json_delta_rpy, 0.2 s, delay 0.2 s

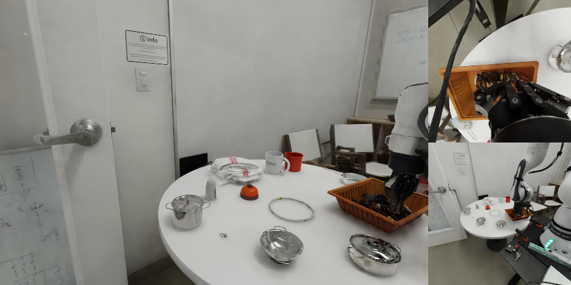R 374 -121 74, -1 0 -100, 47 88 -1, 12. Camera 430 639 403, 61 -75 -25, -78 -63 1

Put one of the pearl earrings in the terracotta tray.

{"arm": {"position": {"x": 0.0, "y": 0.4, "z": -5.5}, "grip": 0.00}}
